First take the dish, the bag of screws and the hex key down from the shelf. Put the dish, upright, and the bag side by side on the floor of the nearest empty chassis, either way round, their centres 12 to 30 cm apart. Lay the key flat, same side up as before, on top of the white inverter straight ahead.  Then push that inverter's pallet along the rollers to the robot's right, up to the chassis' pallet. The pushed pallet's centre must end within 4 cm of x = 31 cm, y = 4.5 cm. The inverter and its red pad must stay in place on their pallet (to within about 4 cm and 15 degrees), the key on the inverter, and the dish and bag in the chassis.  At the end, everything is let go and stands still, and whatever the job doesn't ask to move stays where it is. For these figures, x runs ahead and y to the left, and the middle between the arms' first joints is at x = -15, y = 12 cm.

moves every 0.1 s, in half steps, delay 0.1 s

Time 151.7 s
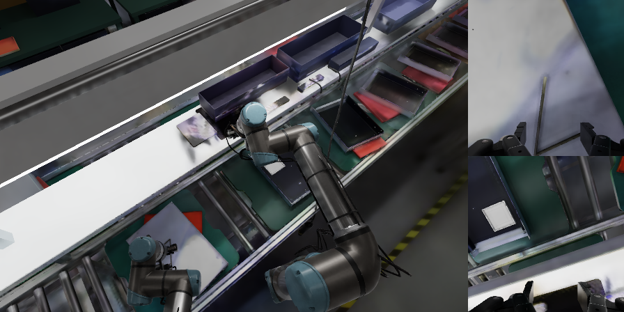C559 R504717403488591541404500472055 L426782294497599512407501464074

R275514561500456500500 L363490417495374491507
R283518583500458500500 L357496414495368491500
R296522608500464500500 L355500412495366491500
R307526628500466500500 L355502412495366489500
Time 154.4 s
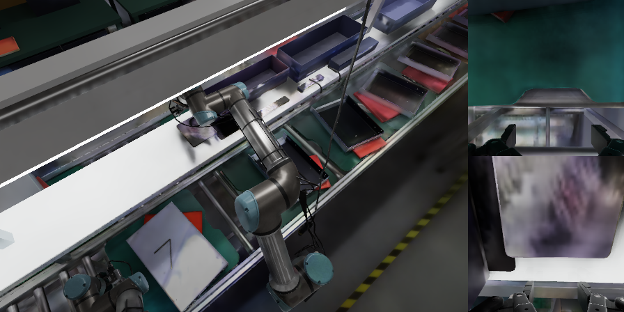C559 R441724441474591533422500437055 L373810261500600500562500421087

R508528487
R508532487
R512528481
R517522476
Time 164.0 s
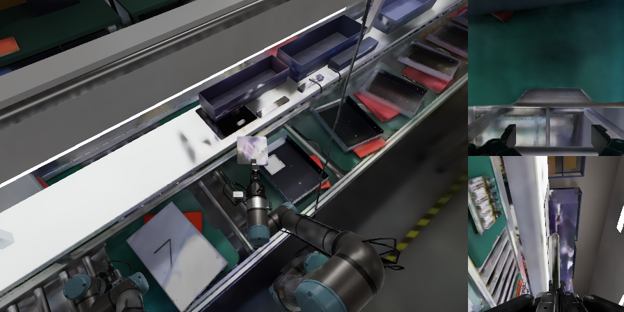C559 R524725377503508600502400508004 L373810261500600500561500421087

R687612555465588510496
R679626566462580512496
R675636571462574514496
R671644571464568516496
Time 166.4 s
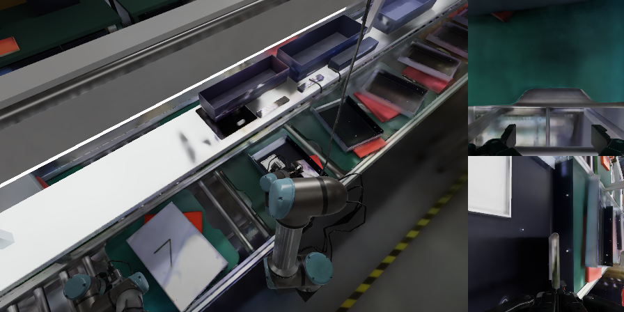C559 R590795401566557549546418533004 L373810261500600500561500421087

hold
hold
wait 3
R498508500495500505540
R496518498490500513540
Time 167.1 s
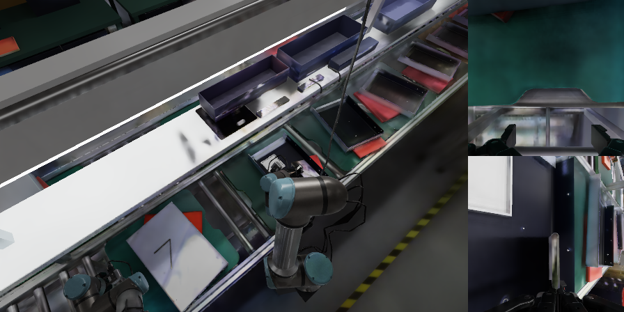C559 R590795401566557548546418534004 L373810261500600500561500421087

R494532497483500522540
R491546495476500531540
R491552495473500537535
R489556493471500543520
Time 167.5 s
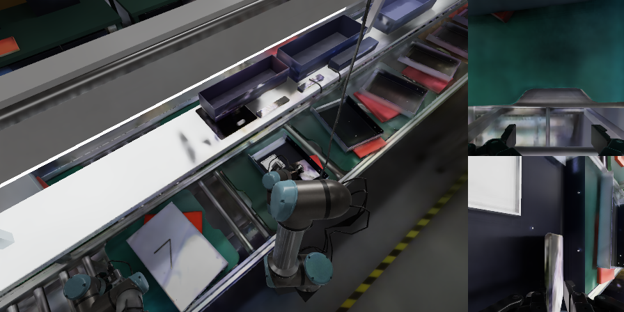C559 R590799401561565544552424539030 L373810261500600500561500421087

R485556490468500545507
R483556488468500545500
R476542483473500539500
R472530481478502532500
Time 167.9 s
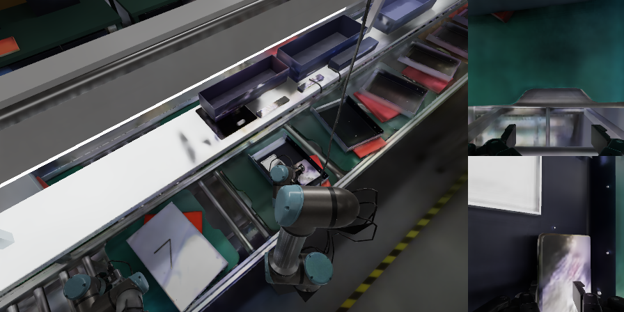C559 R588806399548580535564440548044 L373810261500600500561500421087

R470516480485502522500
R470506480490502515500
R478500485495500509500
R485498492
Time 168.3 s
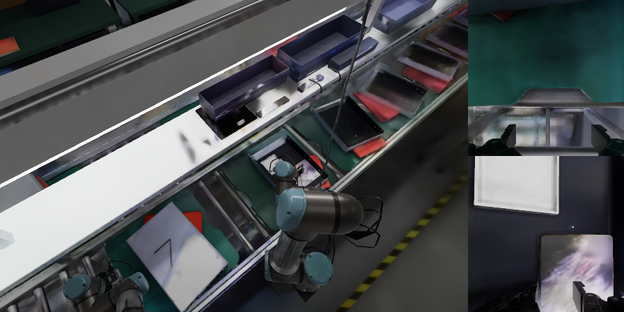C559 R585809397540587529570451551044 L373810261500600500561500421087

R490498497
R494498497
R496500498
hold
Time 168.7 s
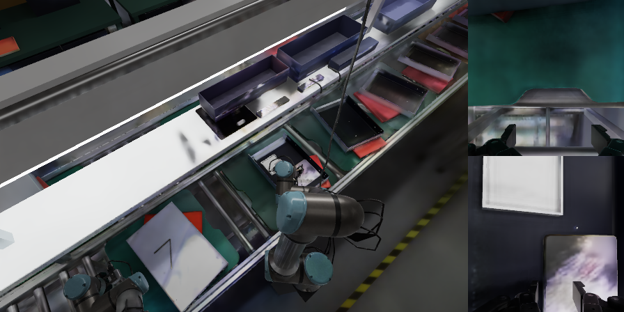C559 R584809396538588528571453552044 L373810261500600500561500421087

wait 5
R500484500 L502516500
R500470500 L504532498
R500428502 L506558497
R498388504 L509580495
R485352506 L510582497
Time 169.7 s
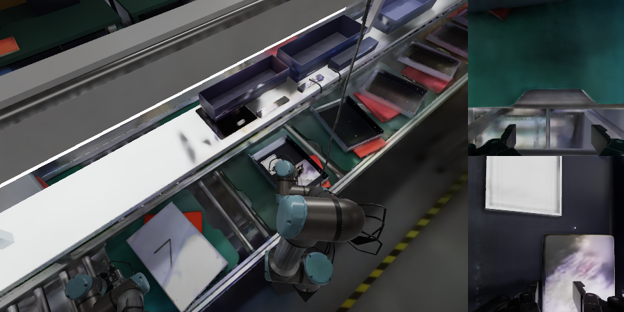C559 R583805396538589527571453552044 L373813261500600500561500421087

R475326507 L510580499
R459314509 L514560504
R448310510 L517540508
R444324509 L519524512
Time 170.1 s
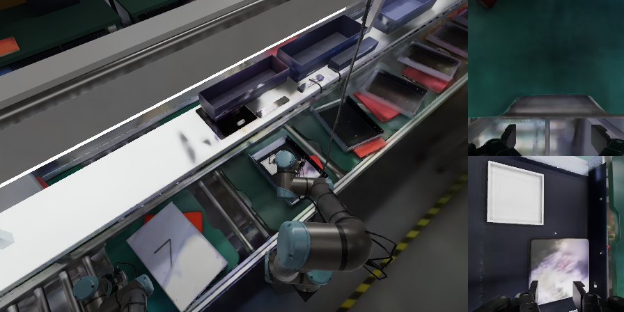C559 R581786397538589527571453552044 L374822261500600500561500421087

R446340510 L521512513
R457376507 L519506512
R467404506 L519504512
R479438504 L524502517
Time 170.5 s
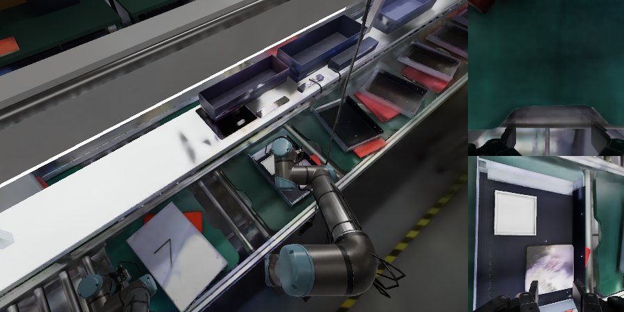C559 R575769398538589527571453552044 L376824262500600500561500421087

R488462503 L532502522
R494480503 L544502534
R498490502 L554500541
R500494502 L566500552
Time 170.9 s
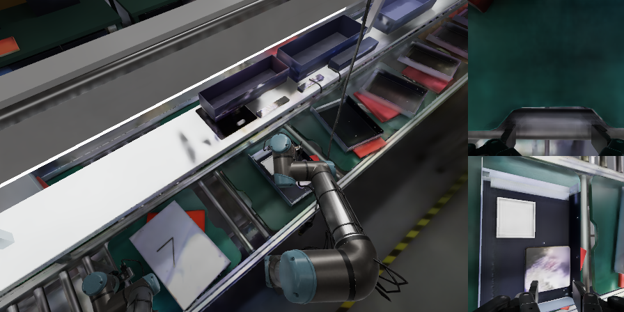C559 R572762398538588527571453552044 L380825265500600500562500421088

R500496502 L575498559
L583498564
L587498567
L590500569
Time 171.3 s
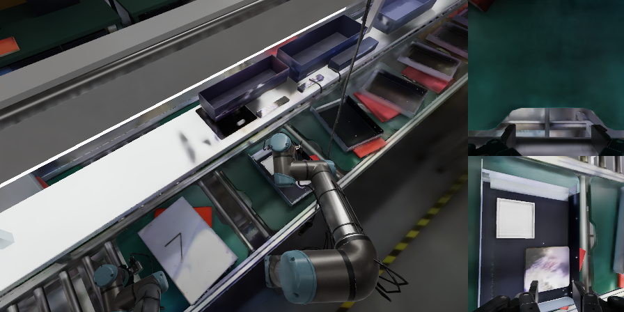C559 R572761398538588528571453552044 L388825271500600500561500421088

L590500569
L590500569
L590498569
L585500565
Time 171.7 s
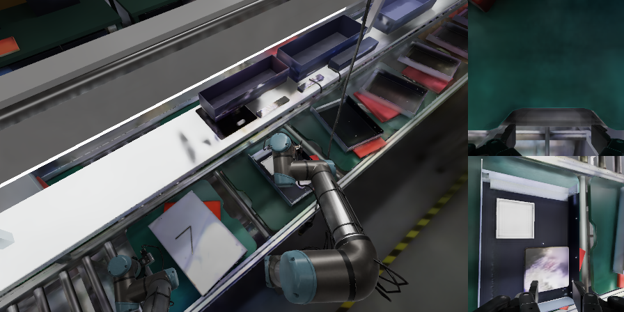C559 R572761398538588528571453552044 L399825279500600500562500421088

L581500562
L572500555
L564500550
L554500541
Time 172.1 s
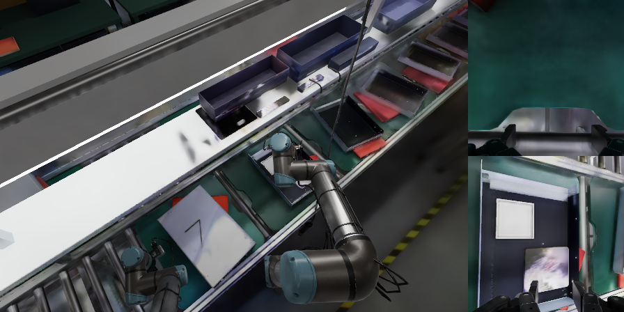C559 R572761398538588528571453552044 L408824287500600500562500421088

L544500536
L533500526
L526500519
L516500514
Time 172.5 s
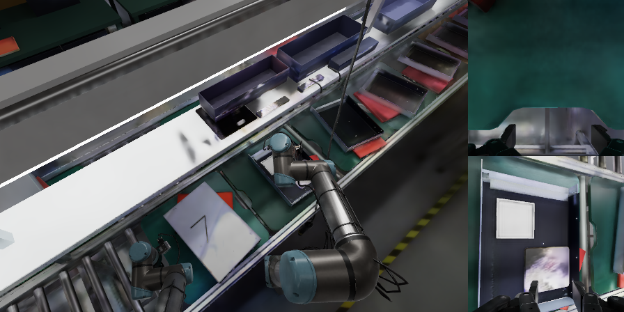C559 R572761398538588528571453552044 L414824291500600500562500421088

L509500507
L505500505
L504500502
hold
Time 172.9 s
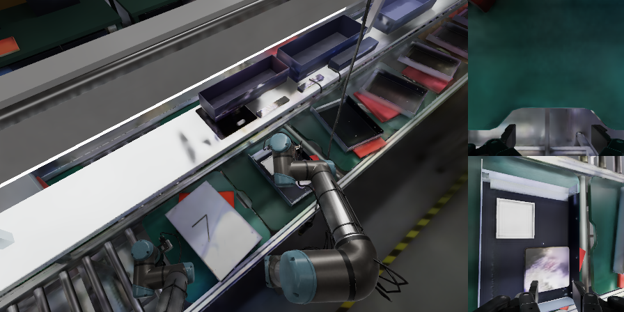C559 R572761398538588528571453552044 L415824292500600500562500421088

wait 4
L493486495
L485474488
L472432479
L457392469
L456370466
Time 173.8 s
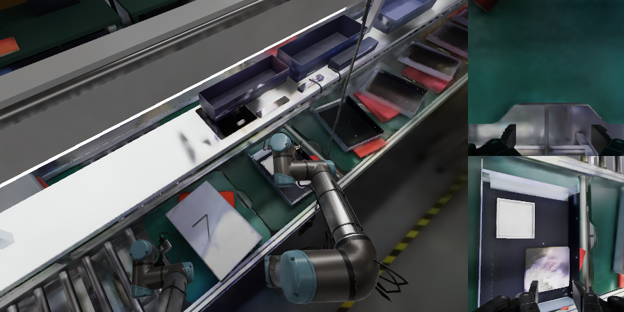C559 R572761398538588528571453552044 L415823292500600500561500421087

L456358466
L465380474
L472402479
L482436486
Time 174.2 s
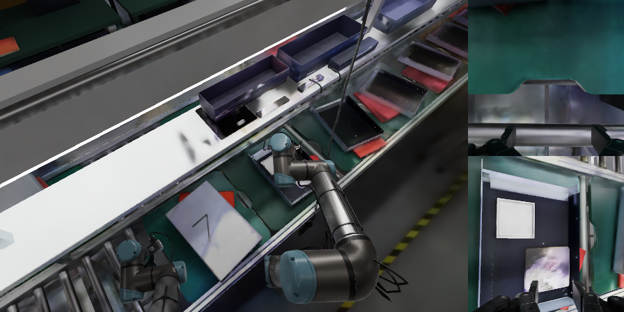C559 R572761398538588528571453552044 L409806288500600500561500421087

L489460491
L493478493
L495488495
L496494498
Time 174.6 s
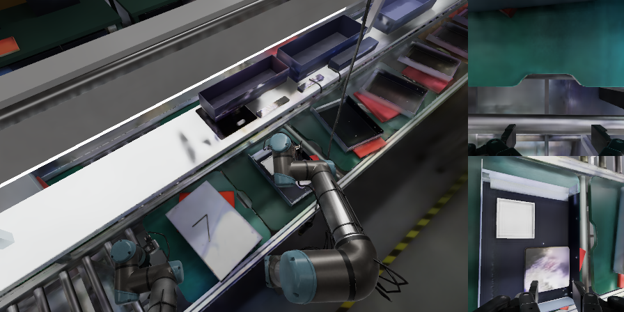C559 R572761398538588528571453552044 L408800287500600500561500421087

L496496498
L498496500
L498498500
hold
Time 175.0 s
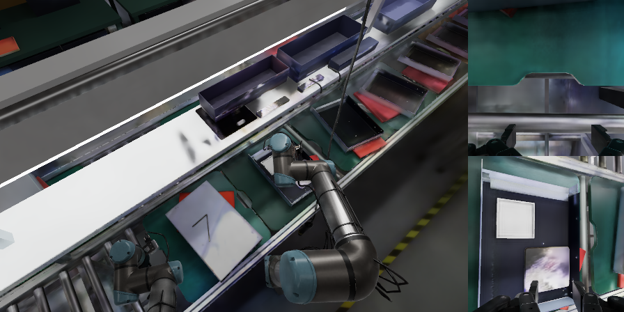C559 R572761398538588528571453552044 L408800286500600500561500421087

hold
hold
hold
hold
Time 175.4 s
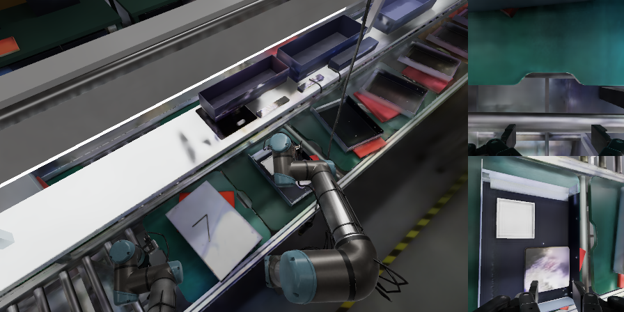C559 R572761398538588528571453552044 L408799286500600500561500421087

hold
hold
hold
hold
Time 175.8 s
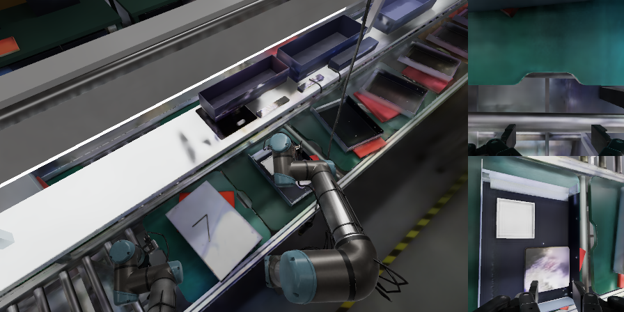C559 R572761398538588528571453552044 L407799286500600500561500421087

hold
hold
hold
hold
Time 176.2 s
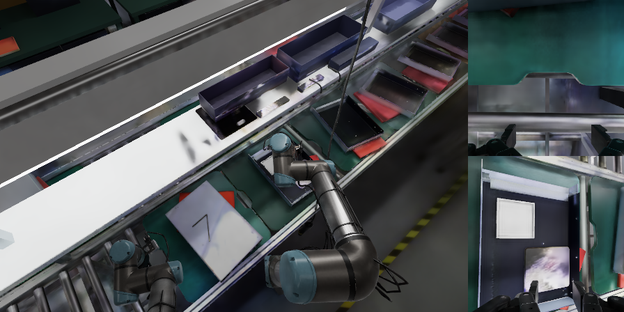C559 R572761398538588528571453552044 L407799286500600500561500421087

done
